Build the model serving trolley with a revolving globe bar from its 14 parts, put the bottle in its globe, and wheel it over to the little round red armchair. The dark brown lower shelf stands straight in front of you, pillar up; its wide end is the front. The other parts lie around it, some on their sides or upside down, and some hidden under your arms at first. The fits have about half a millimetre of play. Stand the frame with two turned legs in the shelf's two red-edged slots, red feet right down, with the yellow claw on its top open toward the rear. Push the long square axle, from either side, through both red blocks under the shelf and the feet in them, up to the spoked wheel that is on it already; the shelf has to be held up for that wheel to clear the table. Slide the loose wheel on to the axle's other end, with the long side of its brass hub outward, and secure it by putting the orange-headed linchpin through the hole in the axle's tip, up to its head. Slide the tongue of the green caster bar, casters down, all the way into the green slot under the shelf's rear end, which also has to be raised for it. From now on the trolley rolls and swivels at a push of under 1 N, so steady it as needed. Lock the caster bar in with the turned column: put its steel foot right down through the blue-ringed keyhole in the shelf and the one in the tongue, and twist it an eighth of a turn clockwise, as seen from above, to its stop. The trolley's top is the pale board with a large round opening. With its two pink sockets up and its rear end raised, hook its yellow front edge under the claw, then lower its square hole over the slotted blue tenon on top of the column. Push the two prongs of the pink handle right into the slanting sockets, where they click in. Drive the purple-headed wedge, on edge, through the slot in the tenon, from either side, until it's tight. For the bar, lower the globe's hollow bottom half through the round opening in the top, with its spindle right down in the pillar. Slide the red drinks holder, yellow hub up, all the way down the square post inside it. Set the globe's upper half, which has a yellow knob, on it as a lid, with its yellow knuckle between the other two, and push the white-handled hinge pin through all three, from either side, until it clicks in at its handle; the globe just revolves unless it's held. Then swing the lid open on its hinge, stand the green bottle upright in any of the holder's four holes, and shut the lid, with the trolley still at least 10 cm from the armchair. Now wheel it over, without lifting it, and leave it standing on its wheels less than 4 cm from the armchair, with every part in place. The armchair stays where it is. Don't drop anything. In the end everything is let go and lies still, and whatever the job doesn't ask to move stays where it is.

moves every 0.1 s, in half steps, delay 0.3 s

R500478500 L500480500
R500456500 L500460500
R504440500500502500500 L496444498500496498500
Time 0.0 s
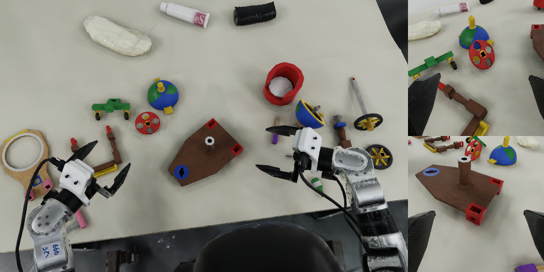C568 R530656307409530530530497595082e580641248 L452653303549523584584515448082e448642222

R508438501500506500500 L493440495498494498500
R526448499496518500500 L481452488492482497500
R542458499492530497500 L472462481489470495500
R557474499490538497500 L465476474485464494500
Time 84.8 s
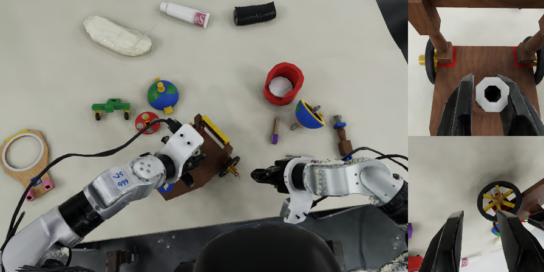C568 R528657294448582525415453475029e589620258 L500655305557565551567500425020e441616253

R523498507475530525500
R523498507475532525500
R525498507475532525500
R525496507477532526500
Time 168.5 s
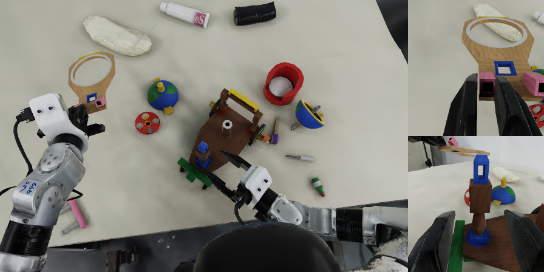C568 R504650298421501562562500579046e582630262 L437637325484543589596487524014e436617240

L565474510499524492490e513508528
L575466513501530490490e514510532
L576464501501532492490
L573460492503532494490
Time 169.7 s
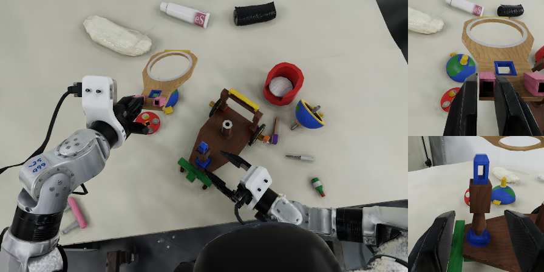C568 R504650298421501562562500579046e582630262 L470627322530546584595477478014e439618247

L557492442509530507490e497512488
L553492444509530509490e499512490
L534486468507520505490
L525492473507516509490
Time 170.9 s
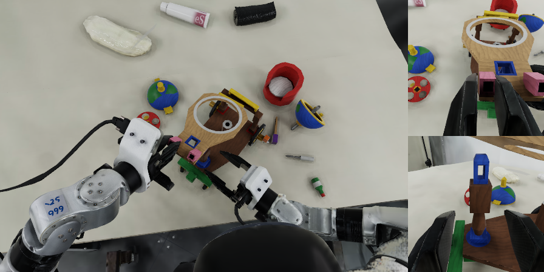C568 R504650298421501562562500579046e582630262 L488628301552549570582494443014e437619242

L516510498503508508490
L514508500503508506490
L512502501502504504490
L508498501
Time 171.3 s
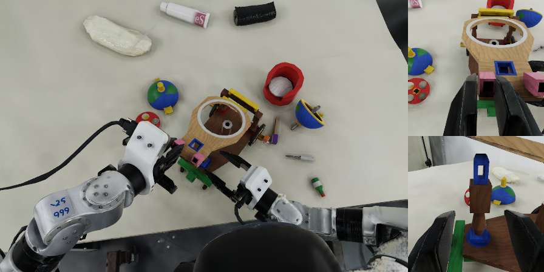C568 R504650298421501562562500579046e582630262 L490628300552550569580498440014e437619243

L506498501
L506498501
L506496501
L506498501
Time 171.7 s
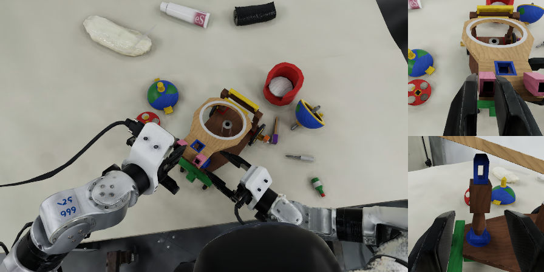C568 R504650298421501562562500579046e582630262 L491629300552551569579502439014e438619244

L504498500
hold
hold
hold
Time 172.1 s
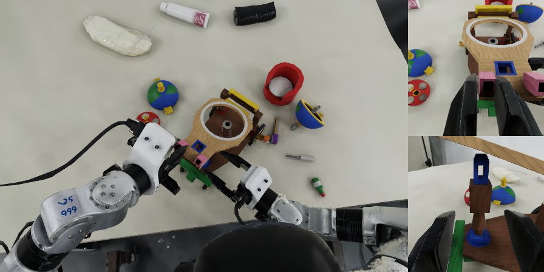C568 R504650298421501562562500579046e582630262 L491629300552551568579502439014e438619244

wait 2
L502500504500500498490
L505502507502500496490
L507502509
L503504510504500498490
L501504506
L497502506
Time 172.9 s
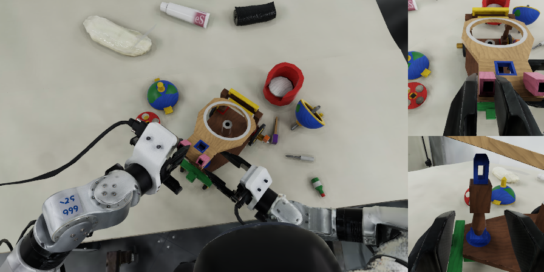C568 R504650298421501562562500579046e582630262 L492629301554550568578500438014e438620245

hold
hold
hold
hold
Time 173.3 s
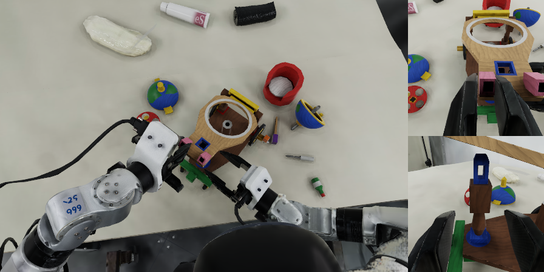C568 R504650298421501562562500579046e582630262 L493630301554549569578501438014e439621245

L500502502500498498490
L501502506
L501502506502498496490
L501504506
L500506504504500496490
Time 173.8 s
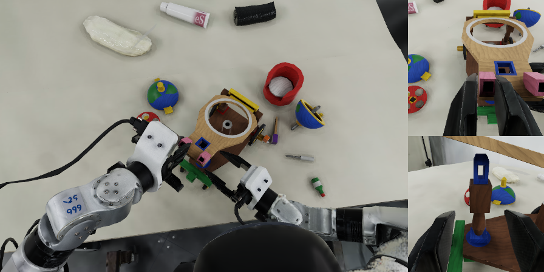C568 R504650298421501562562500579046e582630262 L493630302554548569578501438014e439621245

L500504502506500497490
L498506500509500495490
L502502500511500495490
L502500500511500495490
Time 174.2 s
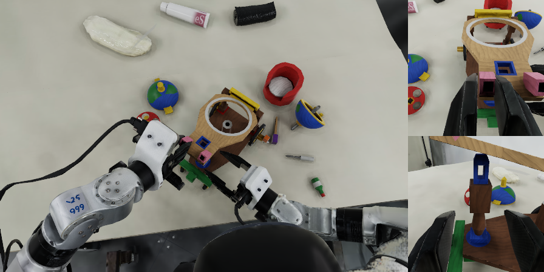C568 R504650298421501562562500579046e582630262 L493632303555547569579499439014e439623244

L500500502510500497490
L500496502508502497490
L500494502508500499490
L500492500
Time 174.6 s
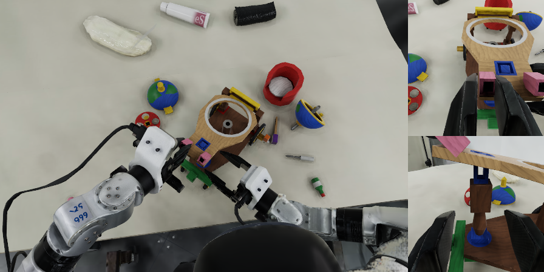C568 R504650298421501562562500579046e582630262 L493634302556543571579498439014e440627241

L502492500
L502492500
L502494500
L502496500
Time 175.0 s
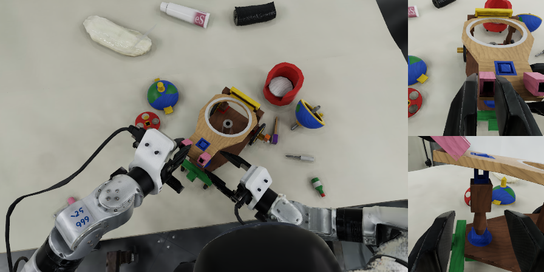C568 R504650298421501562562500579046e582630262 L493634303556541572579499439014e440628240

L500496500
hold
hold
hold
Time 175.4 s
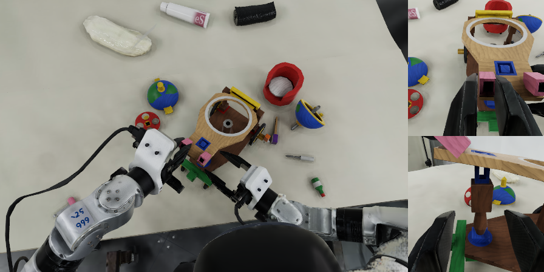C568 R504650298421501562562500579046e582630262 L493633303556540572579500439014e440628240

hold
L500504500500502502490
L500504500
L500506500
L500508500500502500490
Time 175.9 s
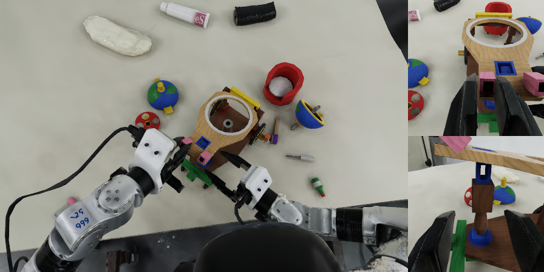C568 R504650298421501562562500579046e582630262 L493633303556539573579500439014e440628240

L500506500
L500504500
hold
hold
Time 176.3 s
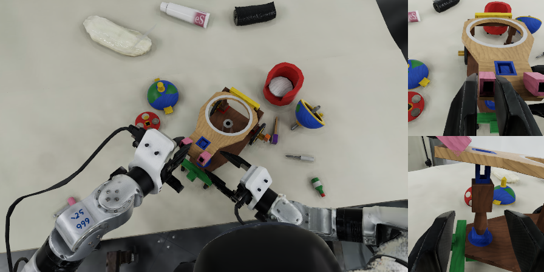C568 R504650298421501562562500579046e582630262 L493633303557539573579501438014e440628240

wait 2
L500506498502500496490
L500508498505500495490
L500510498507500495490
L500510498509500495490
L500508498506500497490
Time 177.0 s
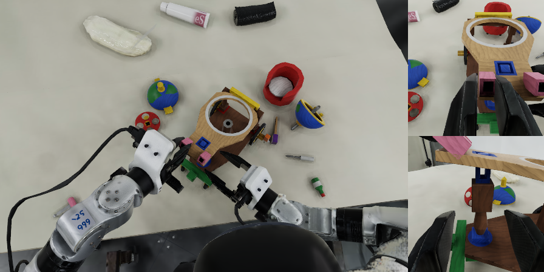C568 R504650298421501562562500579046e582630262 L493634303557538573579500438014e440629239

L500508498508500497490
L500510498508502497490
L500508498506502497490
L500506500506500497490
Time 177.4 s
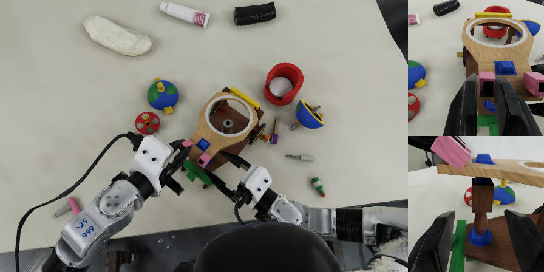C568 R504650298421501562562500579046e582630262 L493636303558533574579499438014e441632235

L500510498506500497490
L502510498507500495490
L500508500506500497490
L502508500506500497490
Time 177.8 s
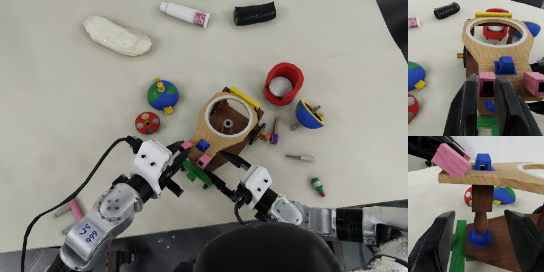C568 R504650298421501562562500579046e582630262 L492638302559529575579499438014e442634232

L500506498506500497490
L502504498
L502504498
L502504498
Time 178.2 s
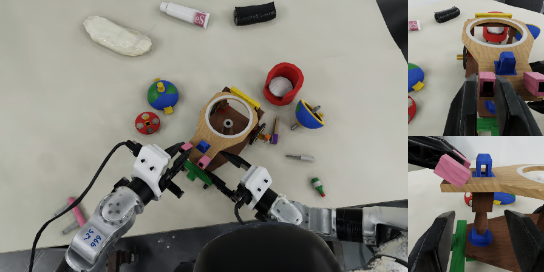C568 R504650298421501562562500579046e582630262 L492639302560524576579500438014e443636230

L502504496
L502504496
L502504496
L502504498
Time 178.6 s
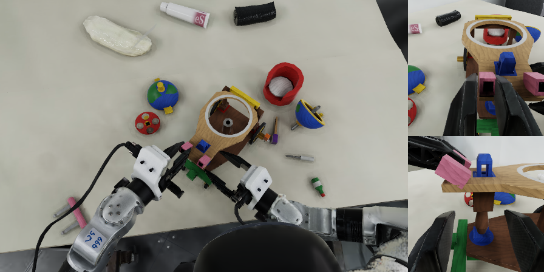C568 R504650298421501562562500579046e582630262 L492639303560522577579500439014e443637229

L502504498
L500504498
hold
hold
L500502498
L500500500
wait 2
L500500500500500500525
L500500500500500500525
L500496502502500498519
L500490502
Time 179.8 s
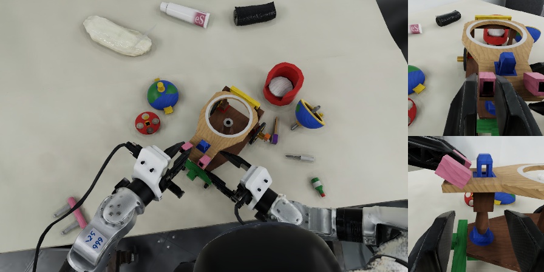C568 R504650298421501562562500579046e582630262 L492640303560522577579500439016e443637229

L500492502
L500494502
L500494502
L486486484
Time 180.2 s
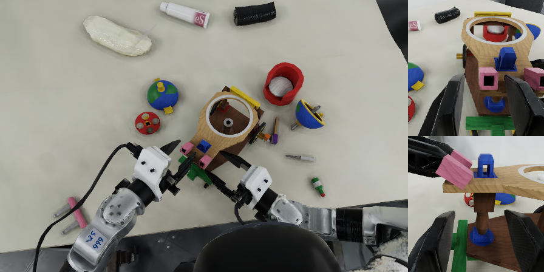C568 R504650298421501562562500579046e582630262 L492640302560523577579500438036e443637229

L473474469
L460484459500498500500
L454496462502496498500
L443514469502490498500
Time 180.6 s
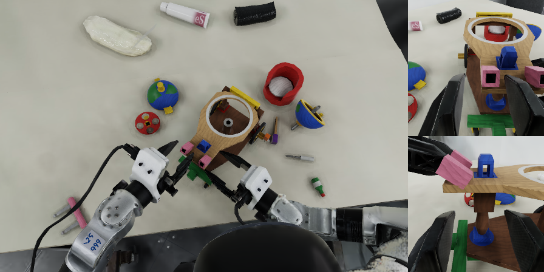C568 R504650298421501562562500579046e582630262 L491640301559524577579499439036e443636226

L439522475504486500500
L451518484504488502500
L450520484502486502500
L442526479498484502500
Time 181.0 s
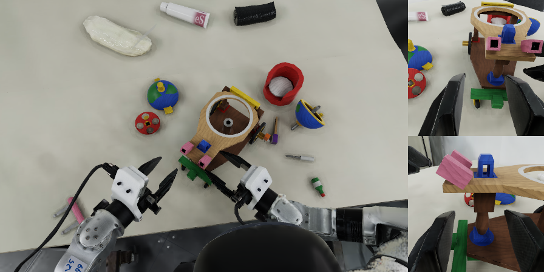C568 R504650298421501562562500579046e582630262 L482642293557524579582496442036e442632215

L431536472496478502500
L450524482498484502500
L450524480498482502500
L444530475494478501500
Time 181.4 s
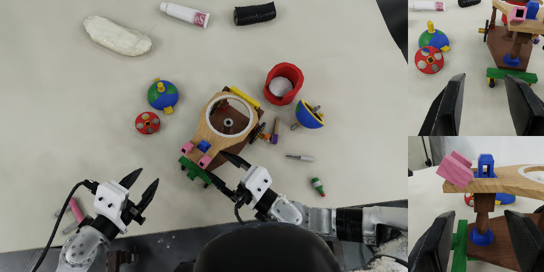C568 R504650298421501562562500579046e582630262 L472647289549526584587496451037e445632206

L433536468492472499500
L431532468490468499500
L429534466488464499500
L447524474490472501500
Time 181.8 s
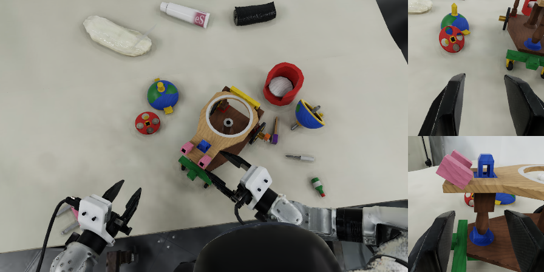C568 R504650298421501562562500579046e582630262 L463652285537528588593494463037e448631200

L449522474490470499500
L445524471486466498500
L442528465482458496500
L446526465480456496500
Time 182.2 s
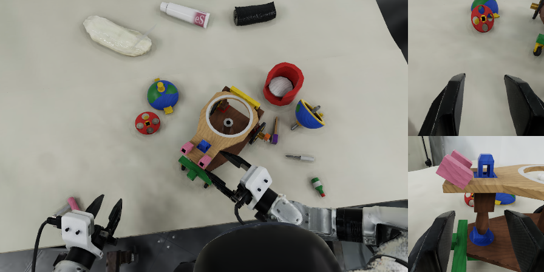C568 R504650298421501562562500579046e582630262 L452657280521533592598492481037e452630195

L453522470481458494500
L459520473481460494500
L474514479487474494500
L480514480485472494500
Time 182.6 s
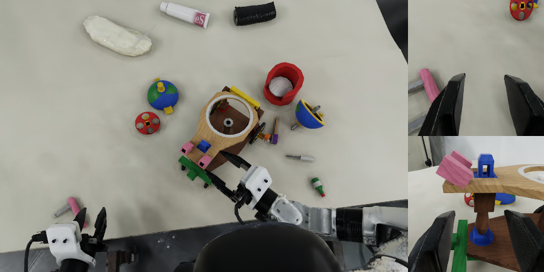C568 R504650298421501562562500579046e582630262 L443661276501540592599490503037e455629192

L478514481482470496500
L484512484484476496500
L488512484486476496500
L487512486484474496500
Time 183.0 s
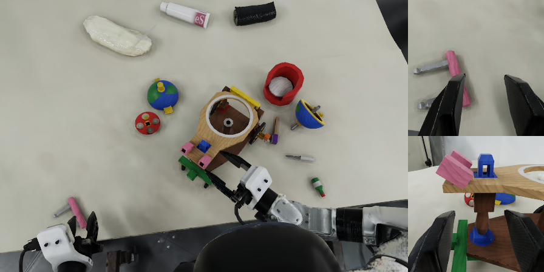C568 R504650298421501562562500579046e582630262 L437663273485548587597489523037e456629191

L489512487484474496500
L489514489484478496500
L489516493486480496500
L491516495486480496500
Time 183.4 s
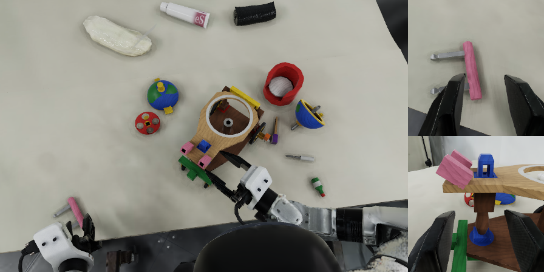C568 R504650298421501562562500579046e582630262 L434665271470556578590489542037e456630192

L495516493488484497500
L499514490490492497500
L501512490492498497500
L503508492
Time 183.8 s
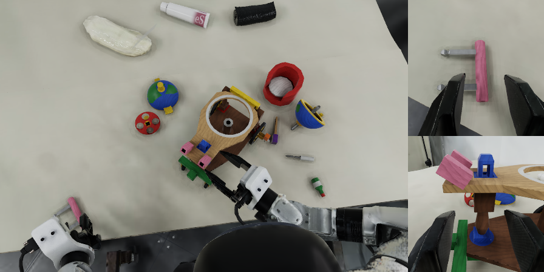C568 R504650298421501562562500579046e582630262 L431666272462560570584490554037e455633195

L501506492
L501504494
L500504496
hold
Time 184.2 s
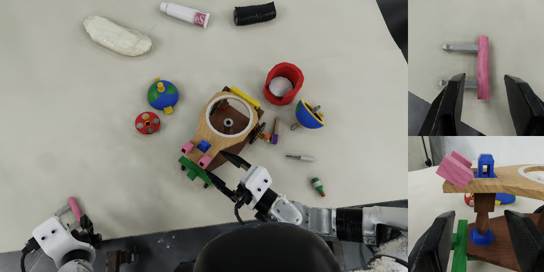C568 R504650298421501562562500579046e582630262 L432667271461563568582490556037e454633196

hold
R488500515 L495512507
R477500526 L490518515498500502500
R479504528 L492518515
R483502528 L492516513
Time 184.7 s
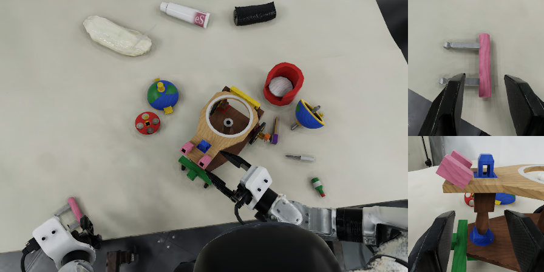C568 R503649298421501561561500579046e581630263 L431668271461563567582491556037e454633196

R483500524 L493514511
R483500522 L493512511
R488500521 L495508509
R490498517 L495506509
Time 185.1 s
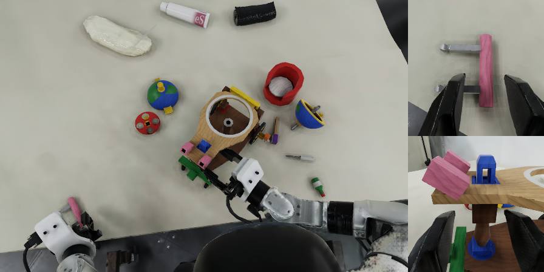C568 R499650302421501561561500579046e578631265 L430671273461564566582492557037e453635198

R490496515 L495504509
R488496515 L495504509
R486496515 L497504510
R490496513 L497504508
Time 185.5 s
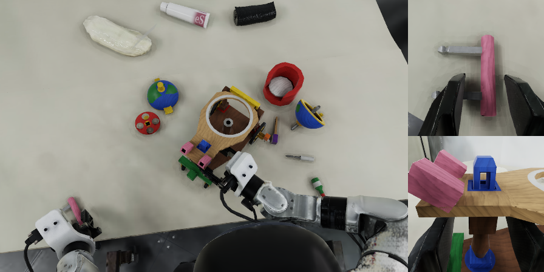C568 R497650304421501561561500579046e576632267 L429672274461564566582492557037e453636200

R495496509 L499502506
R497496508 L500500504
R497496506502500502495 L502500504502502502495
R497494506502500502495 L502500502502502502495
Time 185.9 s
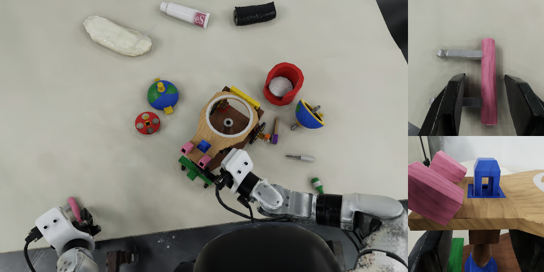C568 R495650305421502561561500579046e574633268 L428673275461564566582492557037e452637201

R500494504
R498494502
R498496502
hold
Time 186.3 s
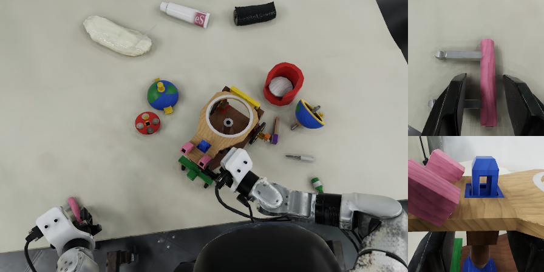C568 R495651306421502561561500579042e574633268 L429673276461564566582492556034e452637201

R500498502502500500491 L500500500500500500490
R500500500500500500491 L500500500500500500490
L500500500500500500494
hold
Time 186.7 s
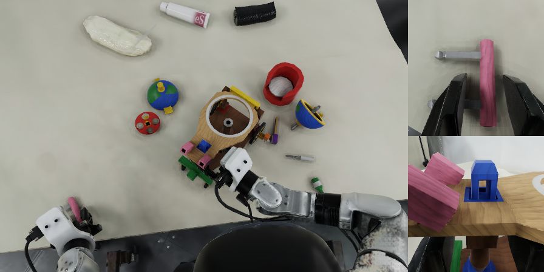C568 R495650306421501561561500579039e574633268 L429673276461563567582492556032e452637201

hold
hold
R500500500500500500468 L500500500500500500476
R500500500500500500468 L500500500500500500476
R500500500500500500479 L500500500500500500489
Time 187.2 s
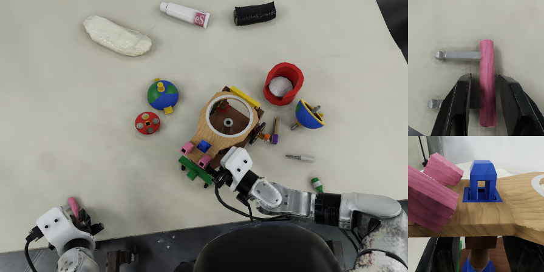C568 R495650306421501561561500579033e574633268 L429673276461563567582492556025e452637201

R500500500500500500479 L500500500500500500489
R500500500500500500480 L500500500500500500489
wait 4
R492500497500504500490 L502478500498502498490
R484500496500508500490 L504456500498504496490
R477500493500512500490 L516450502496514483490
R473500491502512498490 L526456505495522471490
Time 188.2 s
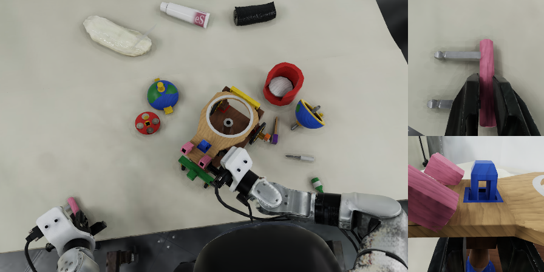C568 R495650306421501561561500579022e574633268 L429673276461563567582492556012e452637201

R469500488502514498490 L534464502496528465490
R465500486502514498490 L538468498498528464490
R464500482502512500490 L543468497500530466490
R466500480502510498490 L545466497502532466490
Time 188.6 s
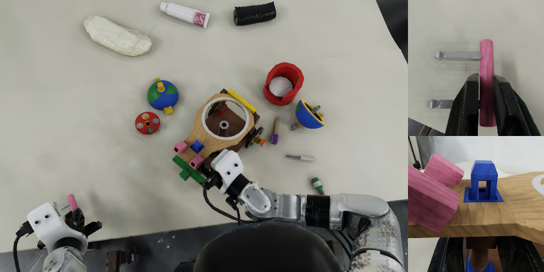C568 R491650306427501568568501573022e569636268 L431666276474569568587486548012e447631201

R473502477502502498490 L547468495504534468490
R475502471 L547468493506534468490
R482500462502488500490 L549468492505534470490
R487500454502478500490 L550468490507534473490
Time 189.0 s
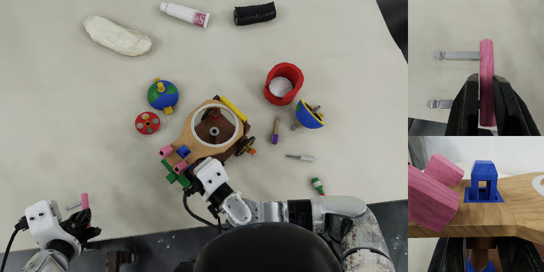C568 R485650303432501573573500568022e563639269 L439661275502572569590468530012e443624201

R498500451500470500490 L550468488507534475490
R506500450500468502490 L550470486509536475490
R512500451500466502490 L552470486511536477490e497504508
R517498454500464502490 L550470486511536477490
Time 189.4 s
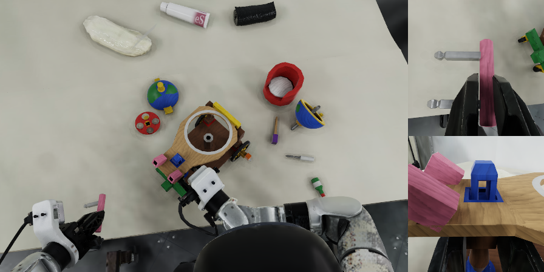C568 R483650299429501570570499571022e562639268 L448657274527568569588453512012e442622202

R521500458500464502490 L554468486510536479490
R525500461498462502490 L556470482510538479490
R528500467498462502490 L558470483512540479490
R532500471498464502490e540478487 L558468485514540482490
